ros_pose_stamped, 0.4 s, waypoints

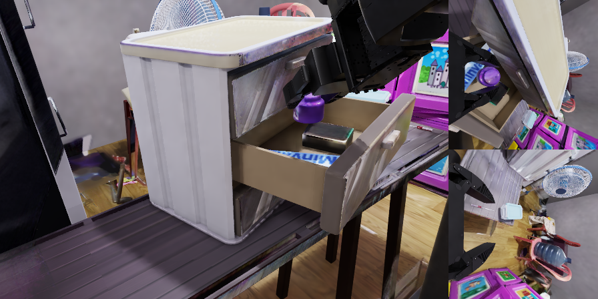R 263 -338 208, 78 22 -58, 27 -96 -1, 94. L 204 315 250, 72 -32 -62, -40 -91 0, 51. Camera -167 742 444, 74 -49 -46, -58 -81 -7
right_pose: {position: {x: 0.2631, y: -0.3376, z: 0.2077}, orientation: {x: -0.881, y: -0.118, z: -0.454, w: 0.066}}
right_gripper: {position: 0.0944}
left_pose: {position: {x: 0.2043, y: 0.3148, z: 0.2499}, orientation: {x: 0.879, y: -0.186, z: 0.429, w: 0.092}}
left_gripper: {position: 0.0508}

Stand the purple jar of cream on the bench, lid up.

left_pose: {position: {x: 0.1721, y: 0.4609, z: 0.2556}, orientation: {x: 0.899, y: -0.013, z: 0.437, w: 0.005}}
left_gripper: {position: 0.0334}
